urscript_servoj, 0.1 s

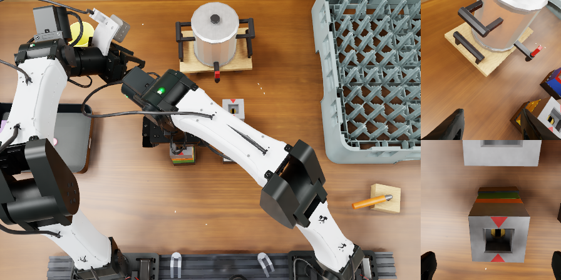R joints 51 130 124 -81 0 50, 279 100 129, 0 3 -100, 1 -100 -3, 91. L joints 10 111 90 -45 46 37, 455 198 185, 40 -67 -62, -69 -67 28, 44. Camera 33 24 898, 30 0 -95, -1 -100 -1
servoj([0.8885, 2.2753, 2.1572, -1.4192, 0.0031, 0.8725]) # right
rq_move(5) # right
servoj([0.1805, 1.9289, 1.5684, -0.7832, 0.8030, 0.6516]) # left
rq_move(134) # left

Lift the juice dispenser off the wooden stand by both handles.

servoj([0.8328, 2.2049, 2.0921, -1.4139, -0.0027, 0.8397]) # right
servoj([0.1044, 1.9913, 1.5586, -0.5955, 0.7664, 0.1224]) # left
rq_move(135) # left
